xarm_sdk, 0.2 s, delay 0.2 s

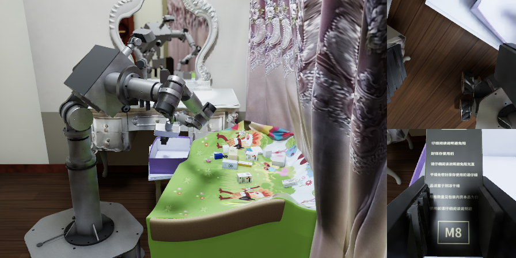R 345 201 67, 23 69 -69, 87 -46 -17, 27. L 351 451 212, -1 0 -100, 3 -100 0, 72. Camera -655 -1512 852, 55 76 -34, 81 -58 0
right.set_servo_cartesian([345.0, 201.1, 67.1, -166.1, -45.1, 52.1])
right.set_gripper_position(318)
left.set_servo_cartesian([350.8, 450.9, 212.3, -180.0, 0.8, 1.6])
left.set_gripper_position(850)

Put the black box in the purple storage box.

right.set_servo_cartesian([345.4, 201.0, 41.5, -166.1, -44.9, 52.3])
right.set_gripper_position(304)
left.set_servo_cartesian([351.4, 447.9, 212.3, -179.9, 0.7, 1.4])
